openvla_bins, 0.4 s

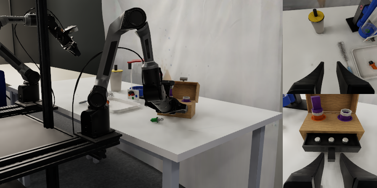R 116 66 1179, 33 32 89, 92 7 -37, 29. L -340 -216 1531, 52 65 56, 59 19 -78, 25. Camera 349, 0 -98 -20

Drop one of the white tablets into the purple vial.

118 118 106 117 133 119 77 128 128 128 128 128 128 66
